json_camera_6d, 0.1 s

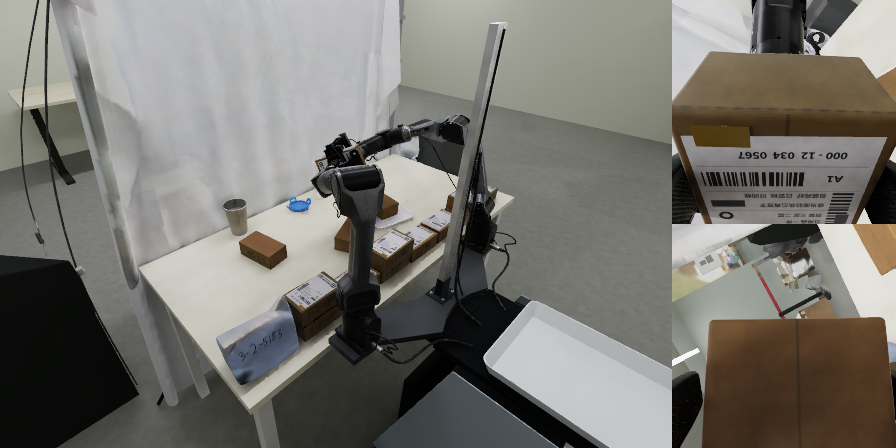R -7 -199 1220, -82 46 -34, 38 88 28, 99. L 29 -192 1166, 26 -39 88, 38 88 28, 84. Camera 815, 0 -83 -56
{"right": {"position": [-0.007, -0.199, 1.220], "rotation": [-0.424, -0.098, 0.900, 0.380, 0.883, 0.275], "gripper": 0.099}, "left": {"position": [0.029, -0.192, 1.166], "rotation": [0.887, -0.264, -0.378, 0.382, 0.881, 0.280], "gripper": 0.084}}

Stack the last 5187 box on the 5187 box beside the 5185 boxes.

{"right": {"position": [-0.001, -0.199, 1.222], "rotation": [-0.425, -0.100, 0.899, 0.389, 0.877, 0.282], "gripper": 0.099}, "left": {"position": [0.031, -0.193, 1.164], "rotation": [0.887, -0.255, -0.385, 0.377, 0.880, 0.287], "gripper": 0.068}}
